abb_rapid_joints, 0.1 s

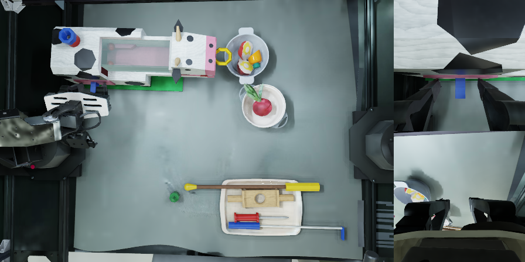R joints -74 33 -24 20 106 22, 373 -277 144, -49 19 -85, -10 -98 -16, 27. L joints 14 -30 65 38 53 83, 152 319 85, 51 -2 -86, -4 -100 -1, 55. Camera 9 3 859, 3 5 -100, 0 -100 -5
T_ROB_R: MoveAbsJ [-73.7,32.9,-24.0,20.4,105.6,21.8], vmax, fine, tool0;
T_ROB_R: g_MoveTo 26.6;
T_ROB_L: MoveAbsJ [14.0,-29.7,64.5,38.0,52.7,83.1], vmax, fine, tool0;
T_ROB_L: g_MoveTo 55.3;

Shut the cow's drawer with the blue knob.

T_ROB_R: g_MoveTo 27.4;
T_ROB_L: MoveAbsJ [16.5,-28.8,63.4,38.7,51.2,84.6], vmax, fine, tool0;
T_ROB_L: g_MoveTo 55.6;
